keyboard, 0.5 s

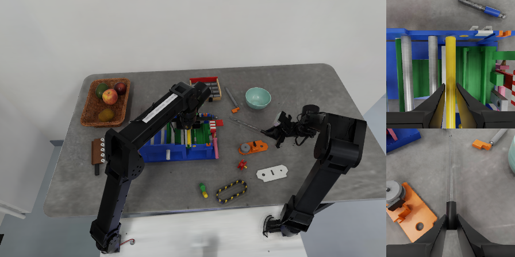R 316 824 538, -60 72 35, 52 1 86, 14. L -29 722 501, -3 97 25, 100 1 5, 13. Camera 865, -1 82 57, 100 1 0

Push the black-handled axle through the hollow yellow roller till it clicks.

R> x14 L> a1 f14 i1 x13
